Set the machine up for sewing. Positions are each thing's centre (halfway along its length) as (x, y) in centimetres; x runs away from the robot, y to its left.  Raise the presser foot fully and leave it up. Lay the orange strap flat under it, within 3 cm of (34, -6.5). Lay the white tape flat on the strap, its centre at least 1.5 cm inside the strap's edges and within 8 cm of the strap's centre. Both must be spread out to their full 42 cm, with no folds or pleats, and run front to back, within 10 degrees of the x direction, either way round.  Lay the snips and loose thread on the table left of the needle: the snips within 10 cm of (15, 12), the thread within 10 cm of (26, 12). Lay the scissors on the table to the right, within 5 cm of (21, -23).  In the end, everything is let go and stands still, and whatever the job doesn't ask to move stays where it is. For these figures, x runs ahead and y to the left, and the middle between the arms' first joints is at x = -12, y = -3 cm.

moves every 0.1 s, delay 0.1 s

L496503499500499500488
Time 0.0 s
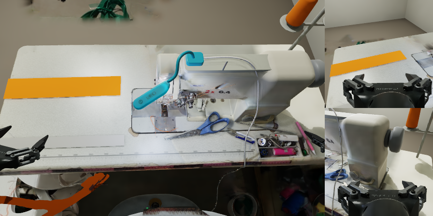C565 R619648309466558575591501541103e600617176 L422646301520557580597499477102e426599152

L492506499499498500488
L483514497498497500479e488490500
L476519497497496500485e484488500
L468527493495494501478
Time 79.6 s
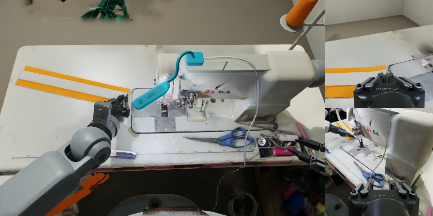C565 R598649292445562556571500570036e612594166 L478686347521557579596501474009e399626223

L529501472500515499492
L530500474500515499492
L530501476500514500492
L532500477500514500492
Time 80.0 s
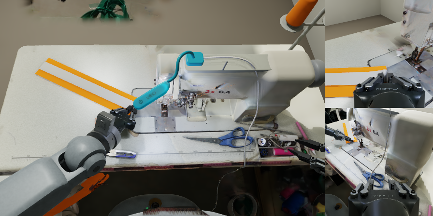C565 R598649292445562556571500570036e612594166 L489686337538557573589501454009e394621223

L532500477500514500492
L530500478499516500492
L530501478499517500492
L526501481500518500492
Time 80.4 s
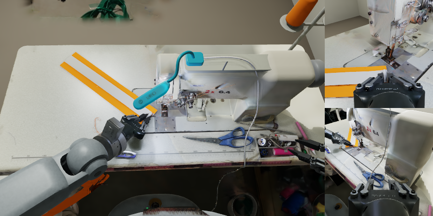C565 R598649292445562556571500570036e612594166 L501686328553557563577500436009e392619227

L525503479500519500492
L518503482500519501492
L516503480499519501492
L511503481500519500492
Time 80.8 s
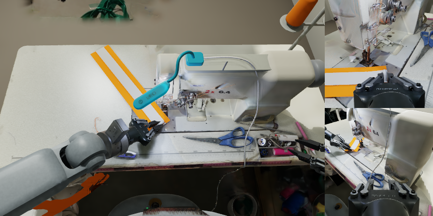C565 R598649292445562556571500570036e612594166 L511686320568557546556500417009e389616233

L508503479500519500492
L504505479500519501492
L505503478500519501492e499497511
L503504476500518501492e500498508
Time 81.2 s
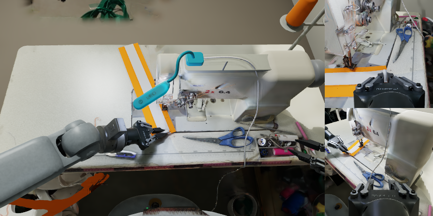C565 R598649292445562556571500570036e612594166 L514686311578557526531501405009e388612240

L504502475499517500492
L503503475499513500492
L501504478500509500492
L501504481500506500492
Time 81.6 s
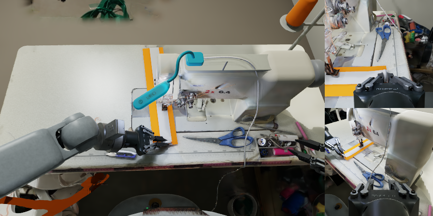C565 R598649292445562556571500570036e612594166 L516686302582557509510501401009e387611242

L501503486500504500492
L501502486
L501502486
L502502487
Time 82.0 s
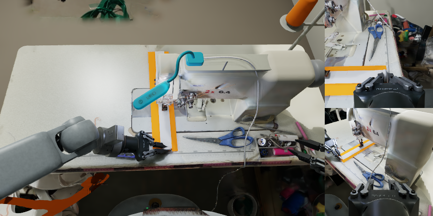C565 R598649292445562556571500570036e612594166 L515687297582557505506501400009e387611242

L502501491
L501501492499501500492
L501502492
L501502490
